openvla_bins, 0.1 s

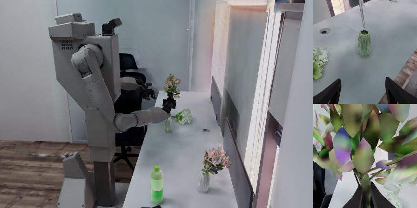R 121 -46 2162, 26 -54 80, 96 21 -17, 9. L -38 -46 2360, 54 63 -56, -81 19 -56, 58. Camera 980, 0 -94 -34

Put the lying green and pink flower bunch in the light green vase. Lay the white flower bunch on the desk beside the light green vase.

128 135 129 128 129 127 0 128 128 128 128 128 128 171
